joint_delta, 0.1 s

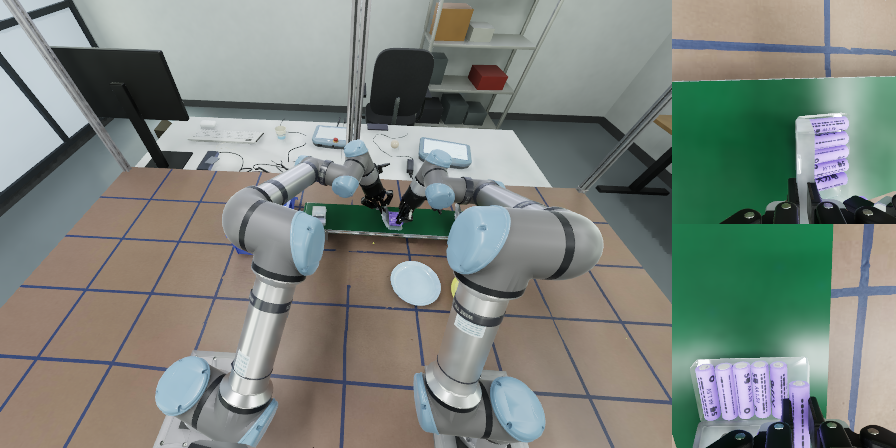R joints 89 -65 93 -119 -77 90, 631 -192 122, 1 24 -97, -100 2 0, 14. L joints -110 -134 -65 -61 66 -21, 671 -128 133, -1 -43 -90, -2 -90 43, 9. Camera -115 29 936, 66 3 -75, 6 -100 2

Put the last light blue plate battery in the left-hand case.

R500504503493501499486 L500500500500500500491
